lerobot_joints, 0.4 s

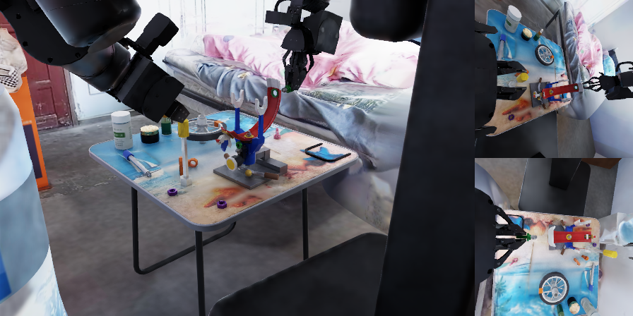R joints -67 -57 91 -127 -28 59 42, 351 -153 198, -1 25 -97, 100 4 0, 7. L joints -13 67 -44 -105 20 -3 -44, 383 181 191, 16 -77 -61, -97 -2 -23, 33. Camera -349 657 461, 69 -61 -40, -66 -75 0
{"right_j1.pos": -67.0, "right_j2.pos": -56.6, "right_j3.pos": 90.7, "right_j4.pos": -126.6, "right_j5.pos": -28.4, "right_j6.pos": 58.8, "right_j7.pos": 42.1, "right_grip.pos": 6, "left_j1.pos": -13.1, "left_j2.pos": 67.3, "left_j3.pos": -43.9, "left_j4.pos": -105.1, "left_j5.pos": 20.3, "left_j6.pos": -2.9, "left_j7.pos": -44.1, "left_grip.pos": 31}

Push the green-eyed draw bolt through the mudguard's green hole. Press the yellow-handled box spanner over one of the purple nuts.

{"right_j1.pos": -67.0, "right_j2.pos": -56.6, "right_j3.pos": 90.7, "right_j4.pos": -126.6, "right_j5.pos": -28.4, "right_j6.pos": 58.8, "right_j7.pos": 42.1, "right_grip.pos": 0, "left_j1.pos": -20.4, "left_j2.pos": 62.8, "left_j3.pos": -44.9, "left_j4.pos": -107.5, "left_j5.pos": 6.3, "left_j6.pos": 2.7, "left_j7.pos": -56.3, "left_grip.pos": 32}
